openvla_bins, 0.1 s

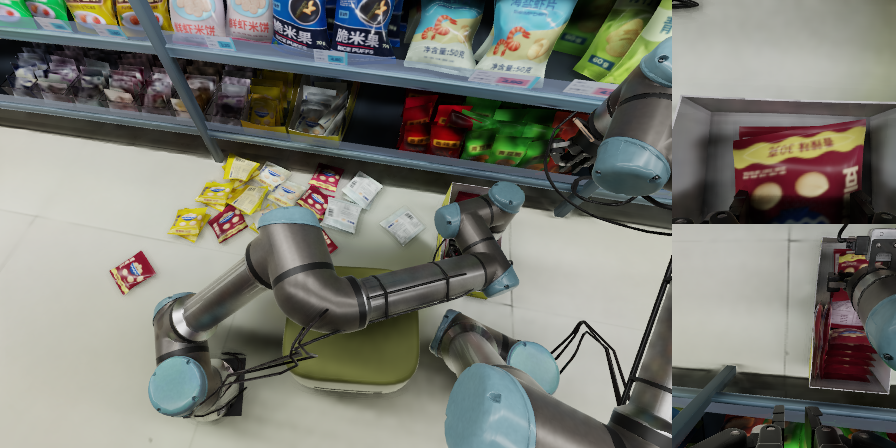R 489 -122 697, 20 24 95, -97 -10 24, 18. L 382 121 992, -1 59 80, -98 -17 12, 71. Camera 1003, -2 -46 -89

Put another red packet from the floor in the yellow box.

128 128 128 128 128 128 54 128 128 128 128 128 128 254
